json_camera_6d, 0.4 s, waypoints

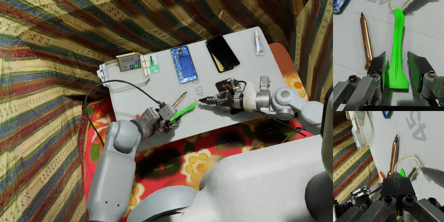R 132 -39 1071, -90 -2 43, 37 46 81, 2. L 42 14 1071, 58 -21 79, 61 76 -24, 29. Camera 1056, -1 -30 -96
{"right": {"position": [0.132, -0.039, 1.071], "rotation": [0.209, -0.890, 0.405, 0.371, 0.455, 0.810], "gripper": 0.002}, "left": {"position": [0.042, 0.014, 1.071], "rotation": [0.547, -0.619, -0.563, 0.605, 0.757, -0.245], "gripper": 0.029}}

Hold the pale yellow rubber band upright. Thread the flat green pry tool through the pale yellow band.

{"right": {"position": [0.128, -0.042, 1.069], "rotation": [0.207, -0.894, 0.399, 0.368, 0.449, 0.814], "gripper": 0.000}, "left": {"position": [0.042, 0.014, 1.071], "rotation": [0.546, -0.619, -0.565, 0.606, 0.757, -0.245], "gripper": 0.000}}
